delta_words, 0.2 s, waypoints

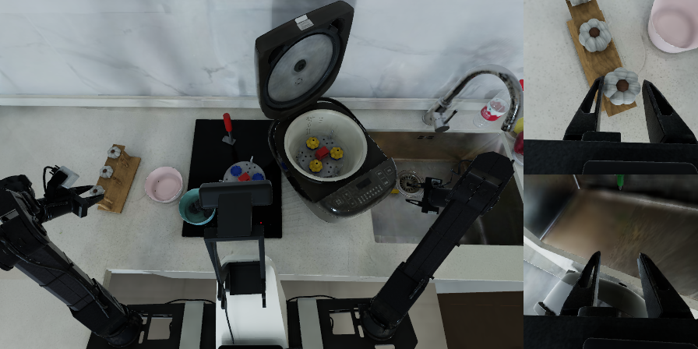R 465 888 306, -43 81 40, -13 39 -91, 40. L -483 784 278, 39 71 59, 85 -3 -53, 39. Camera 1116, -1 92 39, 100 1 0

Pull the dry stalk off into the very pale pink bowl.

R left 26 up 26 near 26 tipnear 3 tipright 1 close 1 L left 5 up 35 away 3 tipaway 2 tipleft 1 close 39
